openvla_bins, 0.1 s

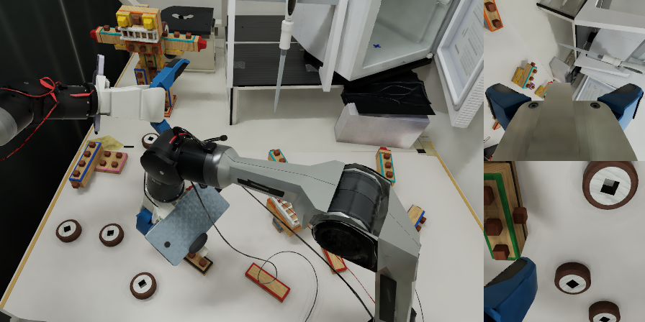R -181 124 717, -23 48 85, -60 62 -51, 53. L -116 -121 711, 73 -10 68, 13 -95 -28, 47. Camera 705, 5 -66 -75

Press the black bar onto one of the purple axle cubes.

128 131 133 128 129 127 95 128 128 128 128 128 128 85
